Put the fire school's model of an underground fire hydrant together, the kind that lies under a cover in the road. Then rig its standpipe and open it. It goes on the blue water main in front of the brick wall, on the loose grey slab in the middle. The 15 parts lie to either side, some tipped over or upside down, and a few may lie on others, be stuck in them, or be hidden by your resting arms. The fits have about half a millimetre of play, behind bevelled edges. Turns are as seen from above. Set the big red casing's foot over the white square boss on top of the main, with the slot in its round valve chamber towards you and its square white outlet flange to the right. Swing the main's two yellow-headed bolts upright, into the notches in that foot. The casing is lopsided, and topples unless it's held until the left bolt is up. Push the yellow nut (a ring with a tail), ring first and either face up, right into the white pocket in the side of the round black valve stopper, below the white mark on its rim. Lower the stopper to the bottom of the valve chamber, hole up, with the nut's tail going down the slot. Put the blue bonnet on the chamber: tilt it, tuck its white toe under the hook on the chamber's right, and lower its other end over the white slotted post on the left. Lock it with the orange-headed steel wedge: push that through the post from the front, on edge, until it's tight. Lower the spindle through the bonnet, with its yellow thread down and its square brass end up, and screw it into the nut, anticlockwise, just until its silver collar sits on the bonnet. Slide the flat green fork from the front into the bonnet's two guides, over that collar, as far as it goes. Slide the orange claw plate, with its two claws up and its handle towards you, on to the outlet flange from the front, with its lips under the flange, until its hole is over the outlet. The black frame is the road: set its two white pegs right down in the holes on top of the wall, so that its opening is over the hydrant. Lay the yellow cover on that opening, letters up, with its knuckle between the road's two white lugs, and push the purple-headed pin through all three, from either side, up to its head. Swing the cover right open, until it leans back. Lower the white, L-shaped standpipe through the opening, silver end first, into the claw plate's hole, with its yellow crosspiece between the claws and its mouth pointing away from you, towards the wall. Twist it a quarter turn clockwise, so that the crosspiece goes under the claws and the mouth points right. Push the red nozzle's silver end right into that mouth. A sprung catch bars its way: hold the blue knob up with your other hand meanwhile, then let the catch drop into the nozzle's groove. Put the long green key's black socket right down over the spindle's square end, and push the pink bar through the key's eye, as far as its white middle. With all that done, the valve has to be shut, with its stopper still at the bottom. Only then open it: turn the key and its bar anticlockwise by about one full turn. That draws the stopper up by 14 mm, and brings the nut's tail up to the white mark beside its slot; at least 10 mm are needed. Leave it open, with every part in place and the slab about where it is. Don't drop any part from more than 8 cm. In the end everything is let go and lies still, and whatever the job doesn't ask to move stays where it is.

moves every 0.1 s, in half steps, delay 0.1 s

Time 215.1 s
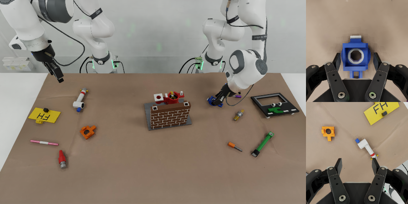C552 R397644399499600501429499570066e411572518 L596711419471594520557500582066e616575501

L496502498
L496502498
L496502498
L496502498502500499460
L499502498502500499460
L502502499502500499460
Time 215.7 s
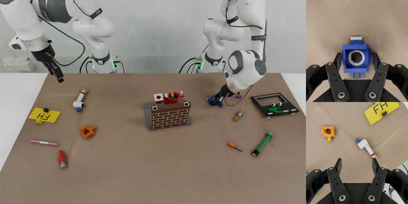C552 R397644399499600501429499570066e411572518 L595712419471594520557500582056e616575500

L504504499502500499460
L503504500502500499460
L503504500502500499460
L503504500502500499460
L503504500
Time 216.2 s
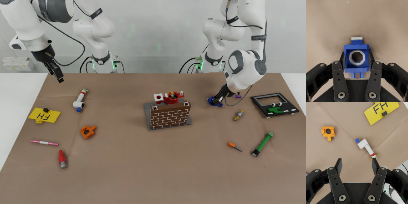C552 R397644399499600501429499570066e411572518 L595712419471594520557500582047e616575500

L503504500
L503504500
L503504500
L503504500
L503504500
L503504500
L503504500
L503504500
L503504500
L503504500
L503504500
L503478500
L503452500
L497406500503498498490
L493364498
L464330493500486487490
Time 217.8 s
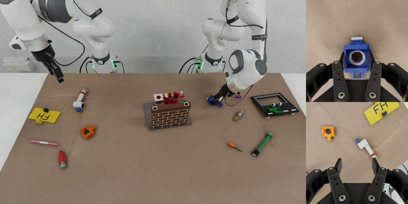C552 R397644399499600501429499570066e411572518 L594708418471593521558499582047e616575501

L439314490498474478490
L410322490496462470490
L393338488494454464490
L382358483492448458490
L379372479491442456490
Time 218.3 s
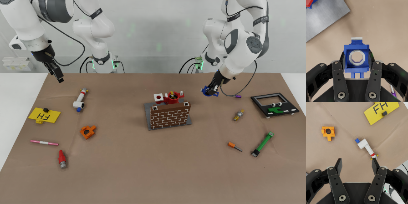C552 R397644399499600501429499570066e411572518 L576681414479596516540493591047e617574512

L375380474488440456490
L376386466486440457490
L370400455486442460490
L365412446486446463490
L381460443489458470490
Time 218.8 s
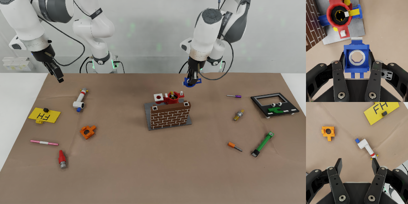C552 R397644399499600501429499570066e411572518 L547661412497600506504494600047e610574510

L400502444490468477490
L447538453492478483490
L486554463493486485490
L509544470491490489490
L519530475490492490490
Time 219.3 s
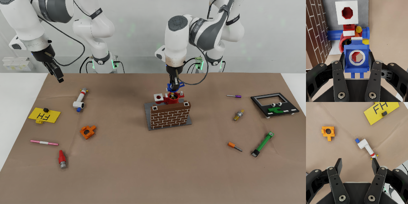C552 R397644399499600501429499570066e411572518 L529668407505600506489494599047e600578496

L524504481488494492490
L526488485487494493490
L526486487488494492490
L527486489488494492490
L527486489488494492490
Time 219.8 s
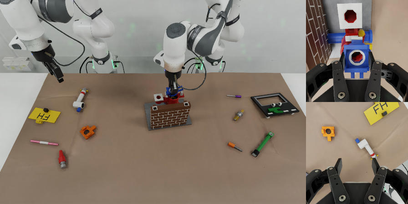C552 R397644399499600501429499570066e411572518 L528672406505600506489494599046e598579494

L527486489488494492490
L525486493489496493490
L520486499493498495490
L515486503
L509486505
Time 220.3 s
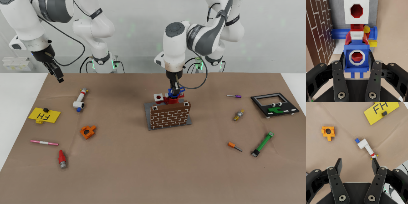C552 R397644399499600501429499570066e411572518 L531672404509600502486499599046e598579494

L504488505
L500494503
hold
hold
hold
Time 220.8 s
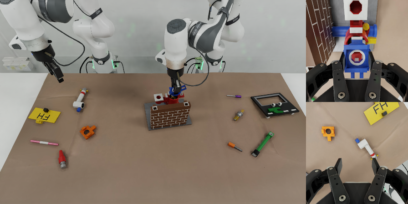C552 R397644399499600501429499570066e411572518 L532670405509600501486500599046e599578496

hold
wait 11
L498498497
L498496497
L498496497
L499496498
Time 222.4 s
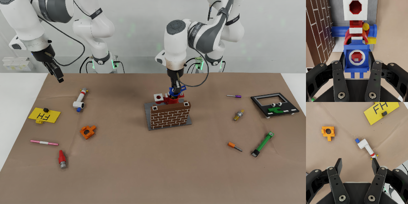C552 R397644399499600501429499570066e411572518 L532671405509600502486500599046e599578496

L499498498
hold
hold
hold
hold
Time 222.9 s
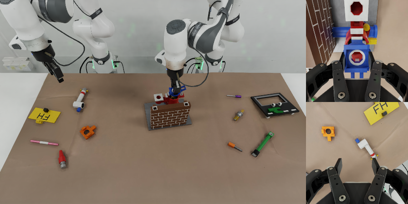C552 R397644399499600501429499570066e411572518 L531671404509600501486500599046e599578495

hold
L500504503
L500508503
L500512503
L500514503
L500514503
L500516503
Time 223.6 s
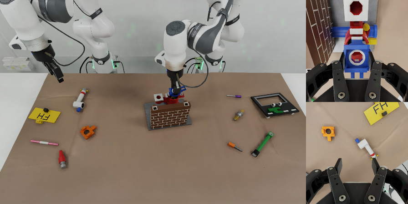C552 R397644399499600501429499570066e411572518 L532672405509600502486499599046e599578495

L500516503
L500516503
L500518503
L498518501
L496516501
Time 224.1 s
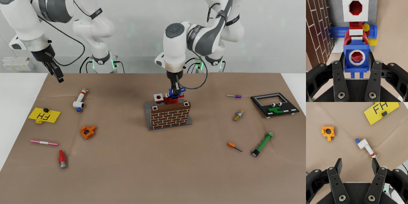C552 R397644399499600501429499570066e411572518 L532673405510599503486498599046e598579494

L494512502
L491510502
L488508502
L487506503495498504490
L486506501497498505490
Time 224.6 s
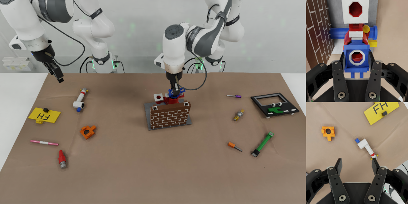C552 R397644399499600501429499570066e411572518 L531674405510599503487498599046e598579493

L484504500497498505490
L484504500497498505490
L486506501496498511490
L487506500496498514490
L488506502495498517490
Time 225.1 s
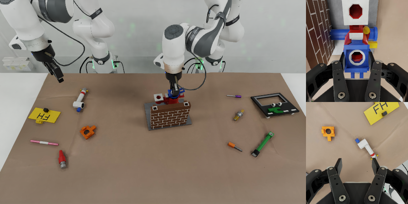C552 R397644399499600501429499570066e411572518 L530675404509600503487499599046e598579493

L491506505496498521490
L495504507496498518490
L496504508496500518490
L496504508497500515490
L496502508497500512490
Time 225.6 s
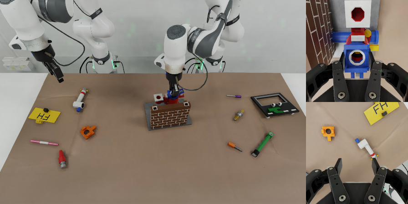C552 R397644399499600501429499570066e411572518 L529675404505600501485499599046e598579494

L496502508499502511490
L496502508499502511490
L496502508499502511490
L496502508498502507490
L496500508
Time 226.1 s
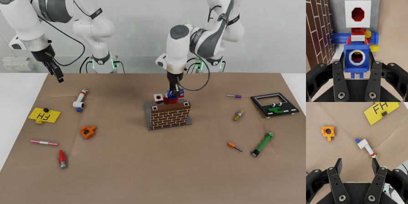C552 R397644399499600501429499570066e411572518 L529675404502600501485499599046e599578495

L496500508
L496500508
L496500508
L495500507
L495500507
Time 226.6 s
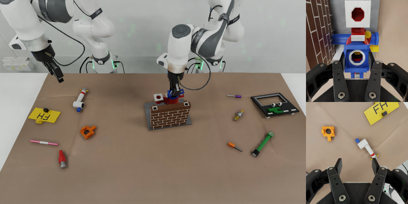C552 R397644399499600501429499570066e411572518 L530676404500600500486500599046e600578496

L495500507
L497498505
L497498502
L497500502501500507490
L498502504500500513490
L500504503498500517490
L502506503496500518490
L502508503496500518490
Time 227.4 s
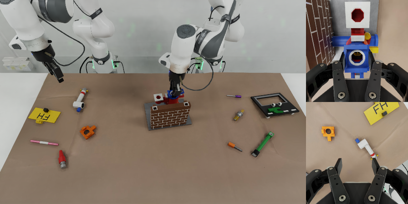C552 R397644399499600501429499570066e411572518 L529676404494600500486499599046e601577498

L505510503496500518490
L504510502496500518490
L506512501496502518490
L507512502496502518490
L507512502496500518490
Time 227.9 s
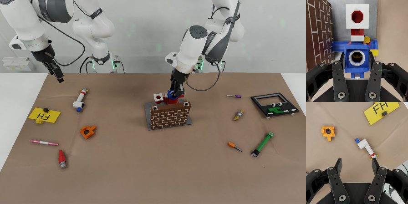C552 R397644399499600501429499570066e411572518 L529676404480598498485500599046e604576502

L507512502497500515490
L507512502497500515490
L507512502496502518490
L507514502496502521490
L507512502498502514490
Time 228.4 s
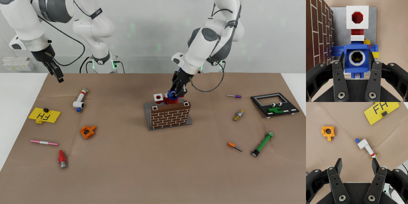C552 R397644399499600501429499570066e411572518 L530677404467594495485500599046e607575505

L507508502499502506490
L507506502
L507506502
L507506502
L507506502
L507506502
L507506502
L507506502
L503504500502500499490
L499500498
L499500498500500500514
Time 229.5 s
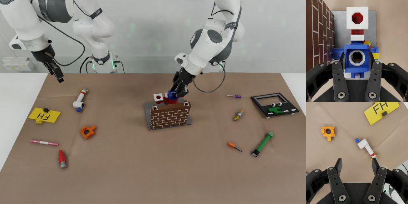C552 R397644399499600501429499570066e411572518 L530678404462592494485501599046e608575506

L499500498500500500514
L499500498500500500514
L497498500500500500508
L496496498
L495494497
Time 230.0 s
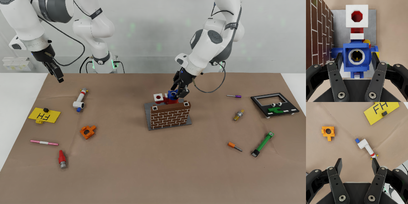C552 R397644399499600501429499570066e411572518 L530678404462592494485500599060e608575506

L495494497
L495494497
L495494497
L495494497
L496496498
L507472499
L517450502
L540414502
L559386504
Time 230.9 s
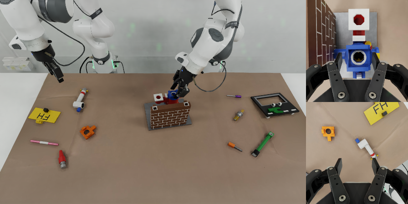C552 R397644399499600501429499570066e411572518 L530675403461592493485501599060e609574507

L601400476498508491500
L637426445496518482500
L657478414493528475474
L659516392494536469474
L651548381494542467476
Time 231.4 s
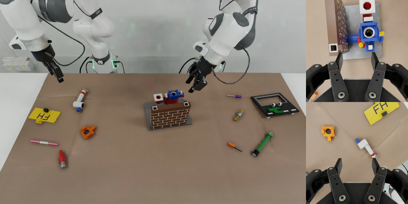C552 R397644399499600501429499570066e411572518 L549658396464593493494505600050e613574510

L640566371497548464492
L635578365499550463500
L636580362500552462500
L636584362503552462500
L638586365504552463500
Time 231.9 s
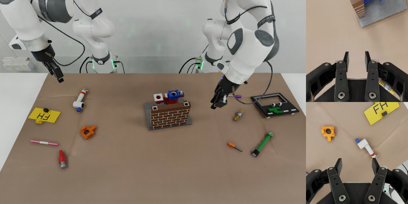C552 R397644399499600501429499570066e411572518 L575667375480598496526510596034e610577494

L636594369505548465500
L634604373506544469500
L613616398507532474500
L595624417508524481500
L563620445506514485500
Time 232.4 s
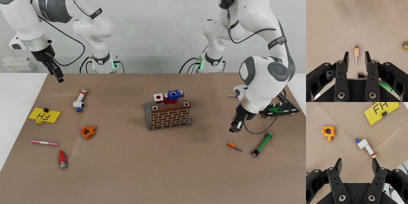C552 R397644399499600501429499570066e411572518 L597683355495600499552503585034e607587473

L543610464504508489500
L528590478503504490500
L523574487502504493500
L521548491502502493500
L521532494
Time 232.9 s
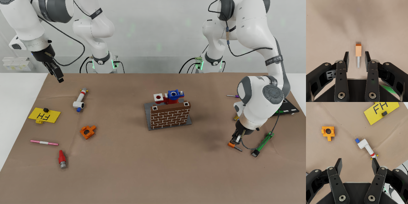C552 R397644399499600501429499570066e411572518 L601700350498600501555500583034e606595463

L519522495
L519518495
L519518495
L516516495
L512514496
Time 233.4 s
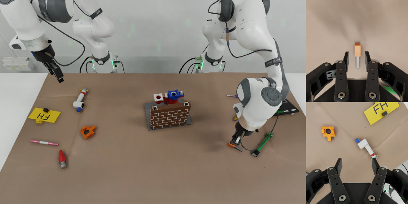C552 R397644399499600501429499570066e411572518 L602702350500600501556499583034e606596463

L506508495
L502504496
hold
L497496500
hold
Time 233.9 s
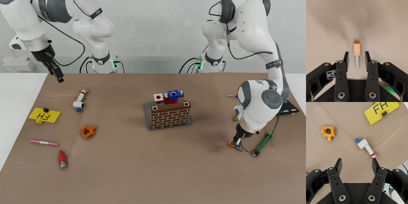C552 R397644399499600501429499570066e411572518 L604703349501600502556498583034e606597461

hold
hold
hold
hold
hold
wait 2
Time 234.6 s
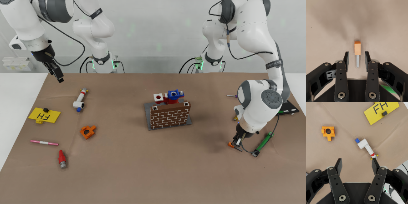C552 R397644399499600501429499570066e411572518 L603703349501600501556498583034e606597461

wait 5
L500522503
L500546503500502500500
L498554501
L499558498
L499552496
L499546493
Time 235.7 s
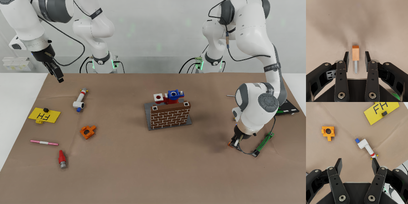C552 R397644399499600501429499570066e411572518 L603709350501600503556497583034e606598460

L499532493
L499520493
L501512494
L501510494
L499508496
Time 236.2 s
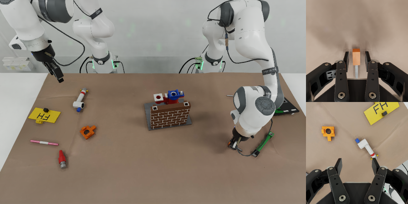C552 R397644399499600501429499570066e411572518 L603713349501600503556497583034e606600459

L499508498
L499506498500502503466
L499502498500502503466
L499500498500502503468
L499500498500502503484
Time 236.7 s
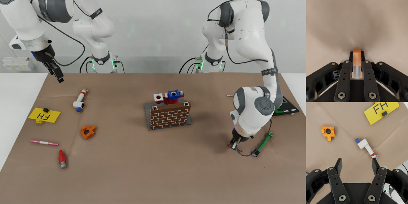C552 R397644399499600501429499570066e411572518 L603714349502600502556498583015e606600458

L498500501500500503486
L498500501500500503486
L497500500500500503486
hold
hold
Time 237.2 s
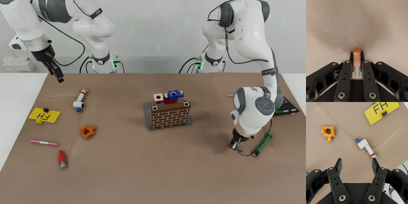C552 R397644399499600501429499570066e411572518 L604714349501600501557498582014e606600458

hold
hold
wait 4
L500476503
L501450502
L496412508
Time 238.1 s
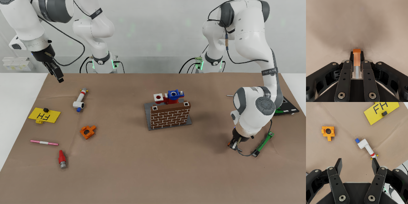C552 R397644399499600501429499570066e411572518 L603714349500600501557499582014e606599459

L492376516
L470360552502508499490
L449362587502516499490
L429388623502524496490
L421416652502530493490
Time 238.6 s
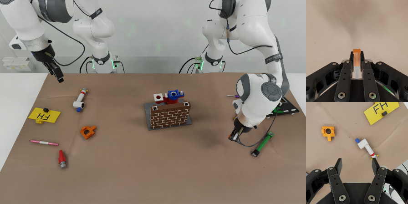C552 R397644399499600501429499570066e411572518 L597695353497600501560501580014e607592467

L422438666501536492490
L426450671500540490490
L430456670495544491490
L433460663494546492490
L433464660494548492490
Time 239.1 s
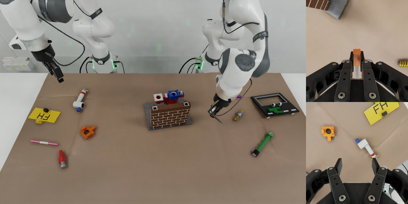C552 R397644399499600501429499570066e411572518 L577686380496600504577501564014e607580488

L433466657492548493490
L432466653491548492490
L431466649489546493490
L430466647489544493490
L429468643489542493490
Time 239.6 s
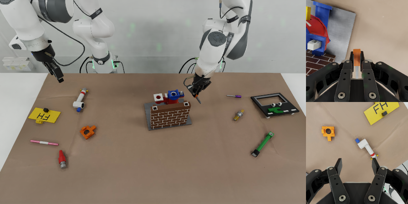C552 R397644399499600501429499570066e411572518 L558682409497600504592501538014e610574507

L426468638491538495490
L423468635492534496490
L429468594492524496490
L435470557493514498490
L464476500
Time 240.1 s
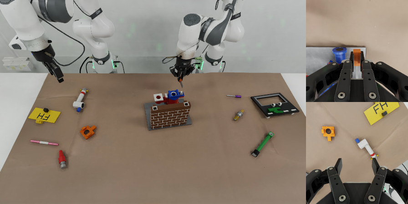C552 R397644399499600501429499570066e411572518 L540679433499600501599501514014e613573520

L487484462
L500486439
L504492431
L502496442
L501496456
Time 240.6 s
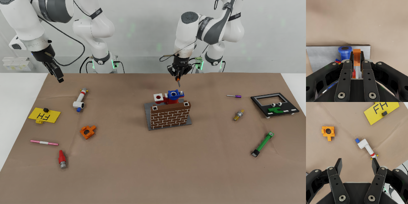C552 R397644399499600501429499570066e411572518 L538677430498600500599502514014e613573518

L500494467
L500490474
L503490478
L504494486
L503498495
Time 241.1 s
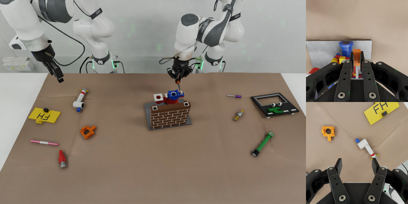C552 R397644399499600501429499570066e411572518 L538677425498600499599502514014e611574515

L504500502
L502500506
L499500506
L499500506
L498500504
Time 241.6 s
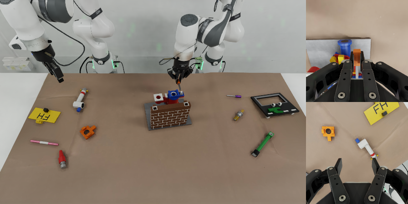C552 R397644399499600501429499570066e411572518 L538677425499600499599501513014e611574515

hold
hold
hold
hold
hold
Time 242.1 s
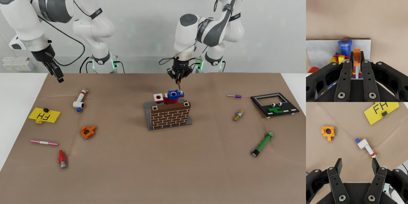C552 R397644399499600501429499570066e411572518 L538677425500600500599501514014e611574515

L502498499
L502498499503500500490
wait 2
L498500494
L497500490
L499502486
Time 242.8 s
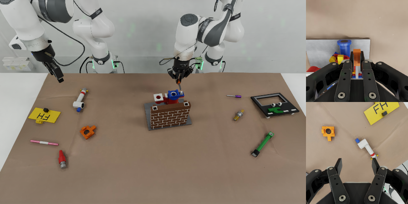C552 R397644399499600501429499570066e411572518 L539676425500600500599500515014e611574514

L499504483
L499504486
L500504490
L499504493
L499502496
